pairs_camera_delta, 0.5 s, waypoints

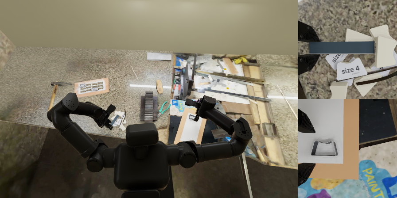R 389 145 1302, 2 48 88, 37 -82 44, 62. L -329 237 1319, 2 48 88, 85 45 -27, 25. Camera 1289, -2 -47 -88

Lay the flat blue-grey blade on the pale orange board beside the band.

R: position x=+0 y=+0 z=+0 grip=+1 | L: position x=-4 y=-35 z=-69 rotation rx=+0.4 ry=+0.0 rz=+0.0 grip=-25
